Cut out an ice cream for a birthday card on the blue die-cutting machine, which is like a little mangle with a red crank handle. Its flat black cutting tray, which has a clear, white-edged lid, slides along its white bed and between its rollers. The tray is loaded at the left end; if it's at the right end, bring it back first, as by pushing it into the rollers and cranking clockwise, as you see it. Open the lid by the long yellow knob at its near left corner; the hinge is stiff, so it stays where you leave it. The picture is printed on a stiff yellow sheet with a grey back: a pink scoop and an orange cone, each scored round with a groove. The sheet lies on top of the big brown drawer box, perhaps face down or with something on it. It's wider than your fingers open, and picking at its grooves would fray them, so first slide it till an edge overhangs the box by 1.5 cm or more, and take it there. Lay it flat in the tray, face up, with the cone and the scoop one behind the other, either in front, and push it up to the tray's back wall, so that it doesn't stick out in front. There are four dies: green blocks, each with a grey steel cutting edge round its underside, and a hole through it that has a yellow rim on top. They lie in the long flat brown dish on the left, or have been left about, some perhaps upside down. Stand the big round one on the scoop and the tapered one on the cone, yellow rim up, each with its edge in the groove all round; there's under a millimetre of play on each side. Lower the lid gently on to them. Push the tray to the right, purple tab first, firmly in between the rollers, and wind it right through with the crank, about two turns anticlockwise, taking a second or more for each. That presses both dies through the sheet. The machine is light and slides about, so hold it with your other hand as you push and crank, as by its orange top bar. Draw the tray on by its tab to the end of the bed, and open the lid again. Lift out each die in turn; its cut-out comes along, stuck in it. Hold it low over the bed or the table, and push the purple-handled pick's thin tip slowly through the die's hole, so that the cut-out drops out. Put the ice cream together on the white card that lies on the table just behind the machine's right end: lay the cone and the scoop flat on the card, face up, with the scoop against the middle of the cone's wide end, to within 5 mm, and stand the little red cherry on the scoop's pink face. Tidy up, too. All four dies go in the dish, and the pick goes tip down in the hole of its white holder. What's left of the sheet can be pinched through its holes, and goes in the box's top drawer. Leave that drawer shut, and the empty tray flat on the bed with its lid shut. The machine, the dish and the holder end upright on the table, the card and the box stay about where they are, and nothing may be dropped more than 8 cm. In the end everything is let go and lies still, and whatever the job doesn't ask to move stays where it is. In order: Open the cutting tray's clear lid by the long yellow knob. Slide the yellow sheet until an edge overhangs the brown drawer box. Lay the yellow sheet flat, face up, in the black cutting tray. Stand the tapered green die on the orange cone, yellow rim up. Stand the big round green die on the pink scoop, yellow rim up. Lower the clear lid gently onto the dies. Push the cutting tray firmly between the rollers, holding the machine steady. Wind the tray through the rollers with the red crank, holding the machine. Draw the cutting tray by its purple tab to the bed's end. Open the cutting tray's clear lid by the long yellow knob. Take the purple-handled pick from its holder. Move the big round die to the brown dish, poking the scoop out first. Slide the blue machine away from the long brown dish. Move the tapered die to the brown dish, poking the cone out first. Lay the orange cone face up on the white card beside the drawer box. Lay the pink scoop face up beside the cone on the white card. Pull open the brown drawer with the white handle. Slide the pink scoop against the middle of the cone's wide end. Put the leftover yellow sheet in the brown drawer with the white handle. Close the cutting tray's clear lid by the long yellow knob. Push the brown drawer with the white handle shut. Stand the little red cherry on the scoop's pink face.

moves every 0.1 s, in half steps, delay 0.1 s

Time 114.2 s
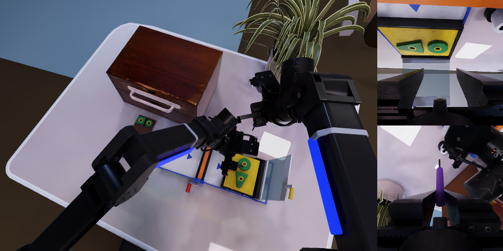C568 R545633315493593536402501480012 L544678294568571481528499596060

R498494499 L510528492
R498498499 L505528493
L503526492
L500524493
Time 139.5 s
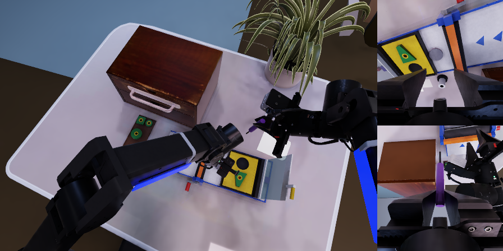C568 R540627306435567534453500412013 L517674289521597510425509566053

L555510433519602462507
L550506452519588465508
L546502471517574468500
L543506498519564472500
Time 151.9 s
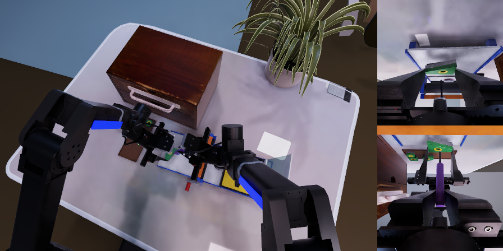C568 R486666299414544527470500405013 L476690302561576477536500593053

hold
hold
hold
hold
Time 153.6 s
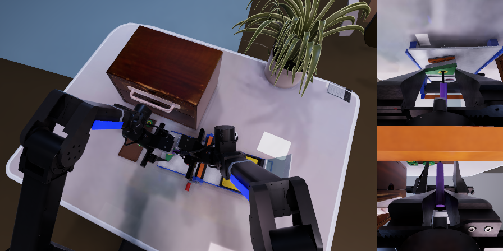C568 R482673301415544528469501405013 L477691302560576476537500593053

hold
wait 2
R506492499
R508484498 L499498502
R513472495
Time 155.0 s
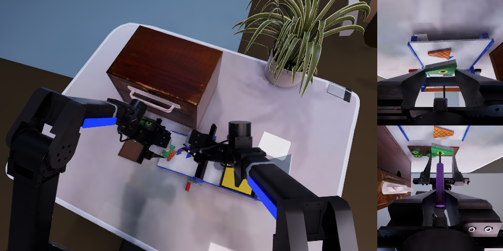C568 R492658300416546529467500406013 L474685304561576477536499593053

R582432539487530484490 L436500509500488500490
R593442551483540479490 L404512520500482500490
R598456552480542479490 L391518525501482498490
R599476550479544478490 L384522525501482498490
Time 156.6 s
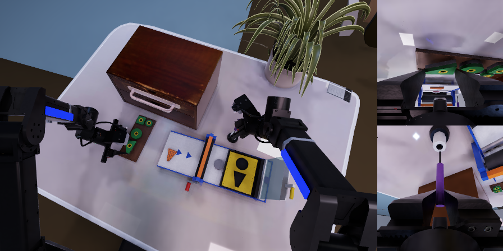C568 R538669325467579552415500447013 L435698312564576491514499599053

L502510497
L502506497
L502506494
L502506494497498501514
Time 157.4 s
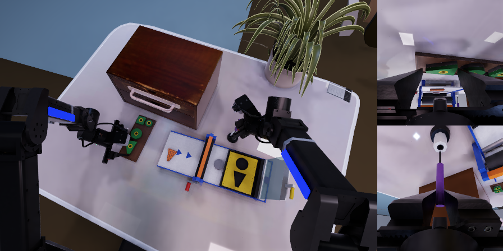C568 R538669325467579552415500447013 L436700312564576491514500599064

hold
hold
R499506497
R501514496
R501520498
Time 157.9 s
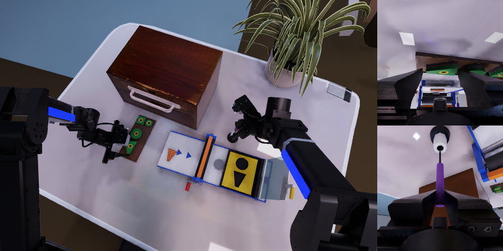C568 R538670325467579552415500447013 L436700311564576491514500599064

R500522500
R500526500
R500524500
R499520502
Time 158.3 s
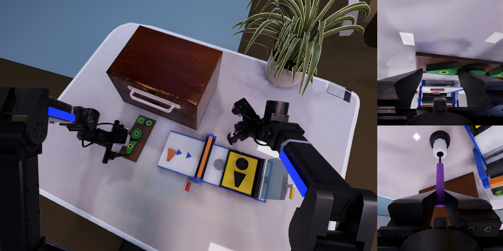C568 R538674325468579552415500447013 L436700311564576491514500599064

R497512501
R498512499
R497514501
R498518499
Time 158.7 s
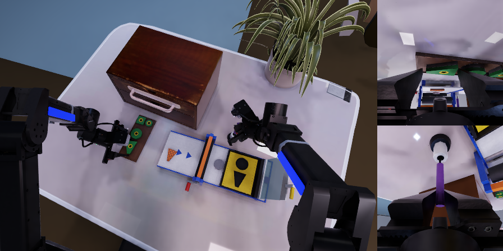C568 R538676325468579552415500447013 L436700311564576491514500599064

R498516499
R499508502
hold
hold
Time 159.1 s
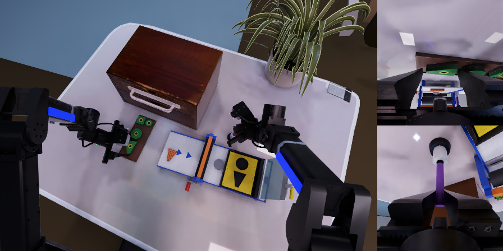C568 R538678325468579552415500447013 L436700311564576491514500599064

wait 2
R500500500501498498533 L500480500
R500500500501498498533 L500462500
R503480492500498500525 L500440500
R507458486500500500506 L497428501503502502500
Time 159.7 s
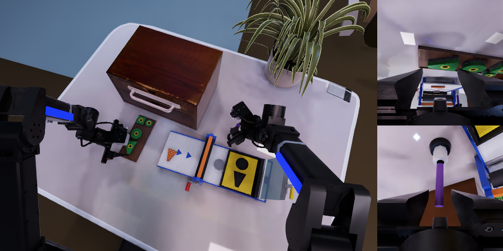C568 R538678325468579552415500447041 L436696311564576490514501599064

R507438476 L492414490503506509500
R504428473 L488404482503510517500
R481438463497486498509 L487412479503510517500
R461448454495474494509 L489426480503510517500
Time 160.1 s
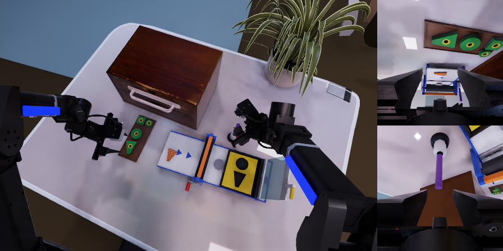C568 R540667321468579552415501447046 L435680310559580490517500599064

R435470453493470493510 L492448483501508513500
R422488462492472494506 L495460487502506508500
R445500475493482495500 L496478492
R450510481495486494500 L498490496
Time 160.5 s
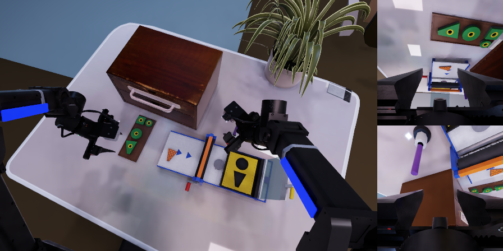C568 R527662314462582542427501432058 L433670307552585488521501598064

R445516484497486493500 L498496499
R429520483495484494500 L499496502
R445518484495486497500 L499494504
R451518486496488495507 L499494502
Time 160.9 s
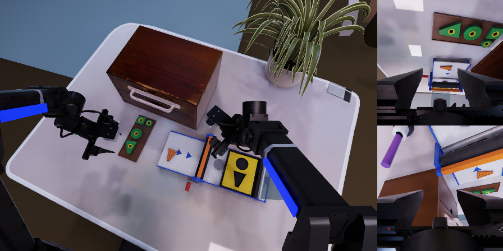C568 R515665311460584537434501425058 L433670306552585488521501598064

R446516490497488493507 L499496502
R427522489497484493500
R442514489498486496500
R450514488496488495500
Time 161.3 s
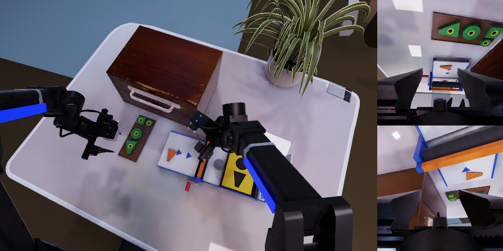C568 R506668310460585533439502421065 L433669307552585488522500598064

R446514490496488495500
R431518484495484494500
R445514484496486495500
R451510483496486495500
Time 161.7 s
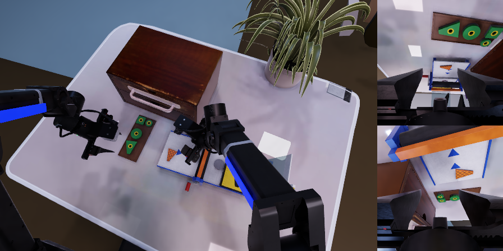C568 R495671308459587527447501416065 L433669307552585488522500598064

R445510484496484492500
R436512481496482492500
R443518478495482494500
R461524483496486495500
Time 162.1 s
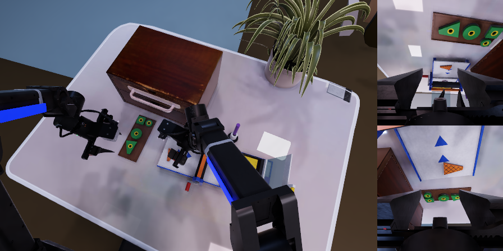C568 R484673306459589521455501411065 L433669306552585488522500598064

R484534492498494496500
R493536495
R496532499
R496526499
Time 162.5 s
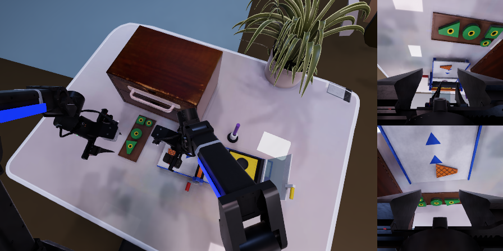C568 R480680305459589518459500409065 L433669307552585488522500598064

R497516498
R498514496
R499516494
R499520494
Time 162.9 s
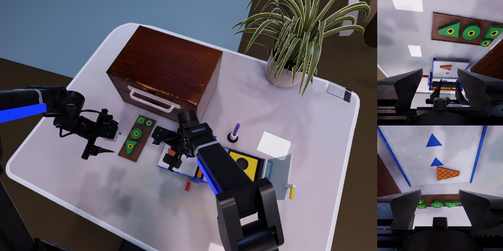C568 R480682305459589519459501409065 L433669307552585488522500598064

R499520494
R501518496
R499514497
R501508498
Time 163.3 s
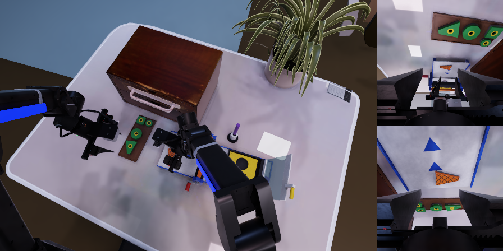C568 R480685305459589519459500409065 L433669307552585488522500598064

R501504496
hold
hold
hold
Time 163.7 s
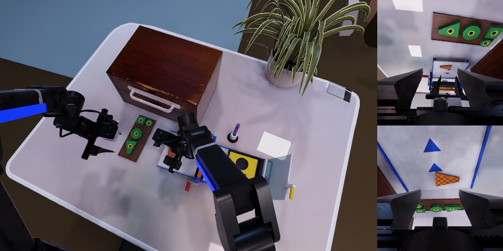C568 R480686305459589519459501409065 L433669307552585488522500598064

hold
hold
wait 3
R489500498
R480502494500498500500
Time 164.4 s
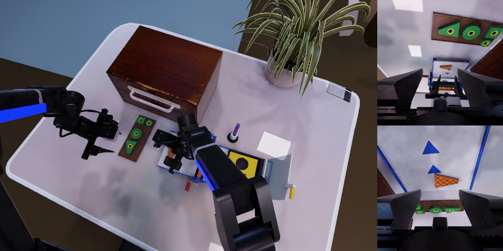C568 R480686304460590518459500409065 L433669307552585488522500598064

R478512493
R481524492
R491536496
R498542496
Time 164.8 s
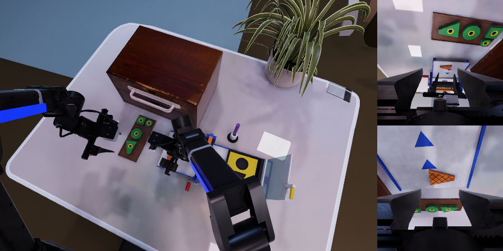C568 R476688303459589518461501408065 L433669307552585488522500598064

R500536500
R502526501
R501516503
R501508506
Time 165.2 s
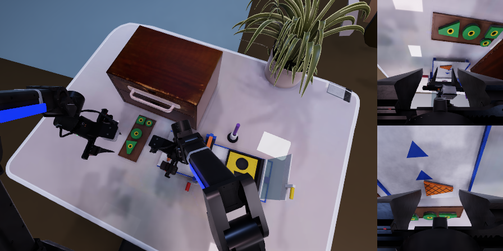C568 R476694302460590518461501408065 L433669307552585488522500598064

R502504504
R502504504
R502504504500502500494
R502502504500502500494
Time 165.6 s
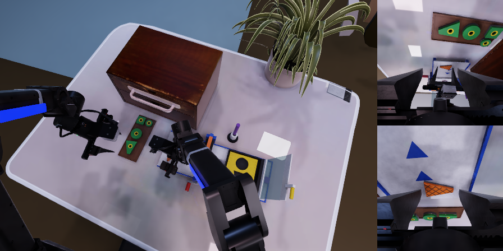C568 R476694302460590518461501408064 L433669307552585488522500598064

R502502504500502500488
R502502504500502500488
R502502501500500500488
R500500500500500500488
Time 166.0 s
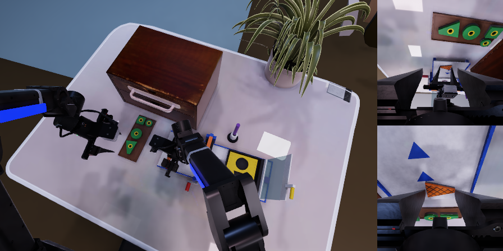C568 R476694303460590518460501408048 L433669307552585488522500598064

R500500500500500500488
R500500500500500500494
R500496500500500500494
R500490500500500500494
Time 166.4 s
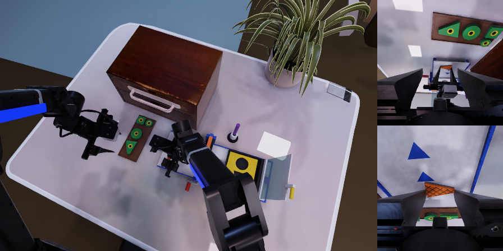C568 R476694303460590518460501408047 L433669307552585488522500598064

R500458500500500500504
R499428497
R501408498
R503410495
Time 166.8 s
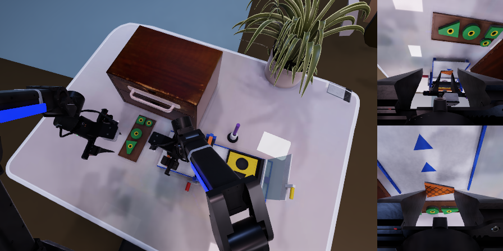C568 R476683304459589520460502409047 L433669307552585488522500598064

R526420491496504499500
R546426493496512499500
R579434501497522498500
R601446504497528498500
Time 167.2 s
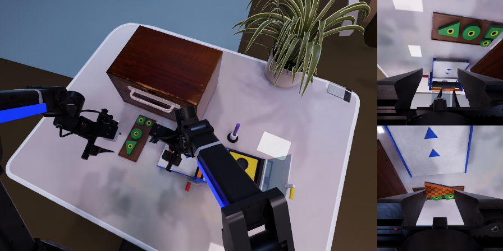C568 R484669304461590521454501411047 L433669307552585488522500598064

R613454504495530497500
R610458505497530498500
R612462506498544496500 L522496496
R614466507496560495500 L546492490
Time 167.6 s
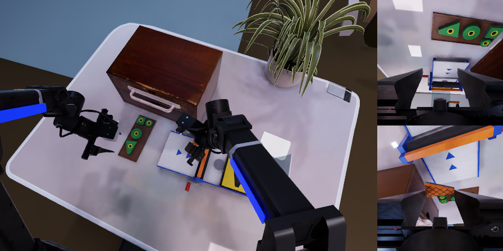C568 R503662305467591527438501422047 L433669306552585489522500598064

R616470511499576494500 L582486483
R617472512502586497500 L604482479
R619476513506592499500 L614480478
R620476516510594500500 L613482480
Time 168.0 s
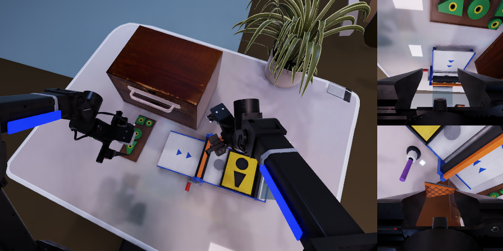C568 R528657307489592539406504466047 L452666302552585488524499597064

R621476517516594501500 L611484479
R622474516518594502500 L611484479500494500500
R622480513522592503500 L611486483501496503500
R623488508522590503500 L611490486501496506500
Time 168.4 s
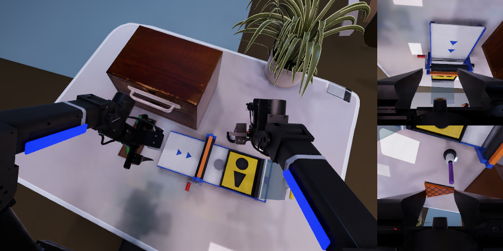C568 R551654310515588546403504524047 L473663297551585487524500597064

R613500504512566503500 L609496489504498512500
R605510502501544506500 L606502487504500515500
R598522494493532507500 L603506488503502517500
R593528491490528508500 L603508488502502518500
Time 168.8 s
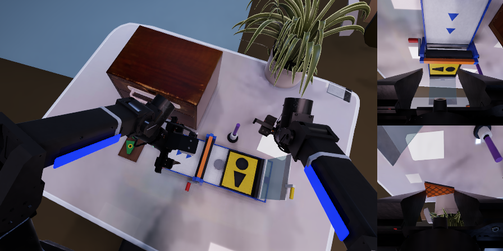C568 R569655310527586543415500553047 L492661294546588489527498596064

R589534490490526508500 L602510485504502519500
R587536489488526507500 L601508484504502519500
R564534495491522506500 L592512485502502518496
R544534499491520506500 L580516489503500517500
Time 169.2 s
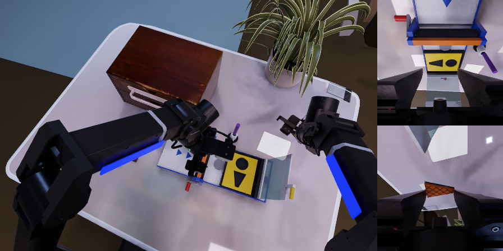C568 R587662309530590533426500567047 L513662292537592489531499595064

R518540510495510504500 L558532496503500517500
R500546517498504499500 L543544500503500517500
R483554525 L523562509504498519500
R471554536503500495500 L512574511506496519500
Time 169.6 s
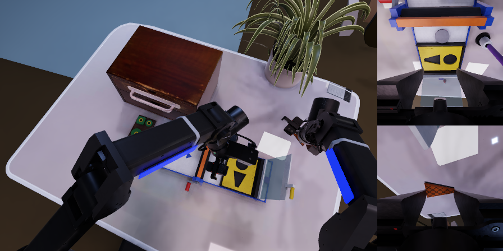C568 R591670311529591528431500572047 L525667291528596491533500594061

R464554538503498495500 L502574511506498516500
R466556540503500495500 L500568510505498513500
R472556527503502495500 L496558509504498512500
R476554518503504495500 L493556507505498511500
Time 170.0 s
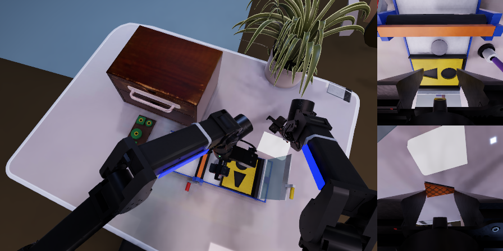C568 R583682317530591530429500571047 L526680293519598494532500595061

R480552508502506494500 L491550503503500509500
R480552501501506496500 L493546503504500508500
R484542499501506496500 L498530503
R488538497 L501516503
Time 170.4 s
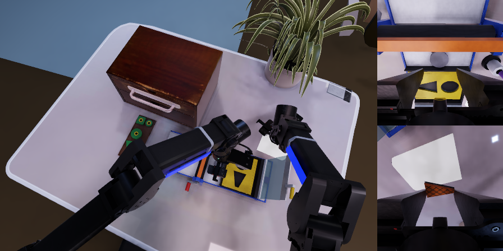C568 R578693319531590530431500573047 L523688293512599495532501595061

R495524494 L503506502
R501510496 L503506502
L503506502
L503504502
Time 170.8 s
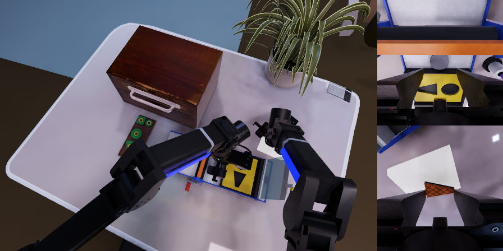C568 R577696318532590529432500573047 L523689293513599495532501595061

L502504501
L501504498
L500504500
hold
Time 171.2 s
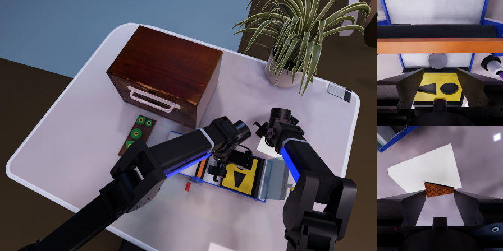C568 R578696318533590529432501573047 L524689294513599496532499595061

hold
hold
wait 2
R500508500500500500490 L497512501
R501514498 L494524501501498503500
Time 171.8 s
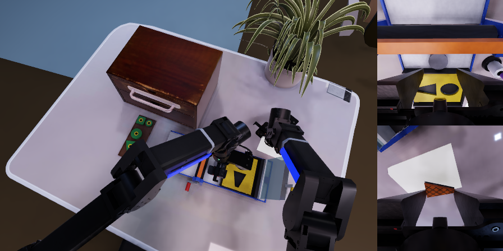C568 R578696318533590529432501574047 L524689294513599496532499595061

R501516498 L493532500501498506500
R501514498 L492534502
R502510501 L496522502
R502508501 L501516503502500501500
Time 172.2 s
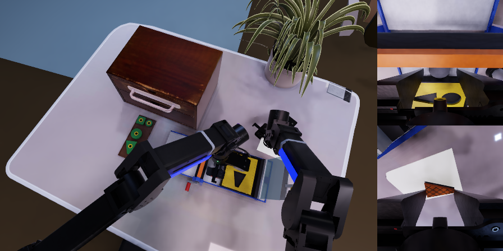C568 R578699318533590529432501573047 L522694293510599496531500595061

R502504501 L501510503
L500508500
R502498501500500500514 L500504500
R502498501500500500511
